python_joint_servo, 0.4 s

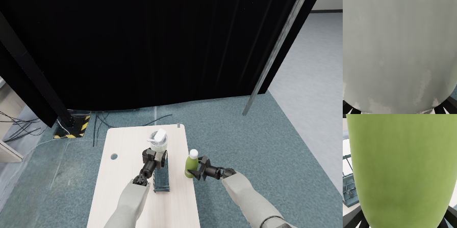R joints -16 -11 25 39 -5 26 45, 575 -62 149, 44 84 -32, 88 -47 -1, 71. L joints 3 10 -17 -61 10 -21 10, 630 128 230, 93 -36 -13, -36 -93 0, 80. Torso joints -92. Base. Camera 158 59 1069, 66 0 -75, 0 -100 0
right.servo_j([-0.274, -0.200, 0.433, 0.681, -0.089, 0.457, 0.788])
right.gripper.move(0.071)
left.servo_j([0.056, 0.167, -0.293, -1.056, 0.178, -0.375, 0.166])
left.gripper.move(0.080)
torso.move(-0.092)
base.move(0.000, 0.000, 0.000)

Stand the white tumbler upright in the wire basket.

right.gripper.move(0.029)
left.servo_j([0.081, 0.157, -0.295, -1.003, 0.180, -0.419, 0.169])
left.gripper.move(0.040)
